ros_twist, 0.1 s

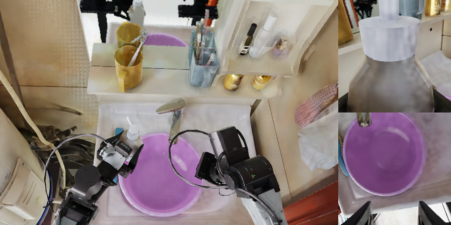R 260 -150 286, 35 15 -92, -28 -93 -25, 46. L 351 61 271, 83 -55 -4, -55 -82 -14, 65. Camera -8 28 1058, 50 -9 -86, -3 -100 9

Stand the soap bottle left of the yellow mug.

right_twist: {linear: {x: 0.000, y: 0.005, z: 0.000}, angular: {x: 0.05, y: 0.02, z: 0.00}}
right_gripper: {position: 0.046}
left_twist: {linear: {x: 0.060, y: 0.065, z: 0.105}, angular: {x: -0.05, y: 0.05, z: 0.24}}
left_gripper: {position: 0.042}
